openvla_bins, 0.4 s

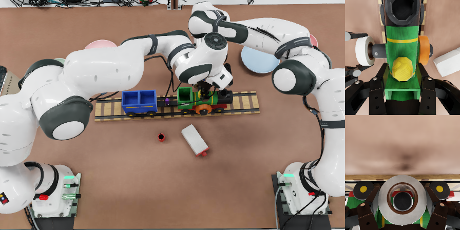R 136 -150 1111, 4 91 42, 100 -5 0, 73. L 132 -94 1005, 1 36 93, 4 93 -36, 53. Camera 1035, -1 -36 -93

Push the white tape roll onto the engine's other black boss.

128 130 126 121 128 128 95 128 128 128 128 128 127 0
